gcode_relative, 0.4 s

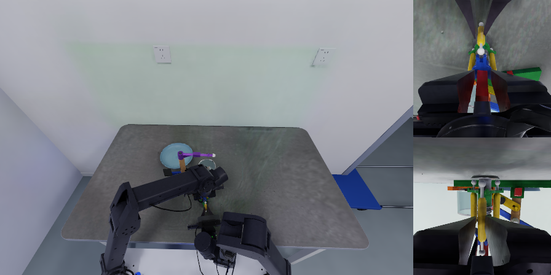R 242 -29 59, 97 13 -18, -13 99 -1, 10. L 288 -19 110, 29 5 -96, -19 98 -1, 21. Camera -75 -39 849, 70 1 -71, 2 -100 0

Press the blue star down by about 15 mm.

T1 G91 G1 X1.3 Y2.3 Z0.0 A0.1 B-0.2 C0.0 S4.0
T2 G91 G1 X0.0 Y0.0 Z2.3 A-0.1 B-0.3 C0.0 S21.9
